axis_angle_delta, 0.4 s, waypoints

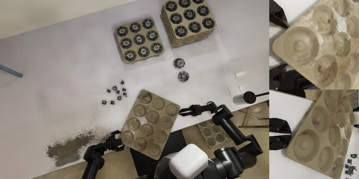R 308 -205 19, 11 75 -65, 99 -15 0, 2. L 260 283 4, 0 -58 -82, -100 0 0, 92. Camera 334 166 1464, 18 -6 -98, -31 -95 0

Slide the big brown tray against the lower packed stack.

right position: 0.5 -0.3 0.0; rotation: -0.65 0.33 -0.69 0.8; gripper: 0.3
left position: -1.0 -0.9 0.2; rotation: -0.38 0.01 0.92 1.2
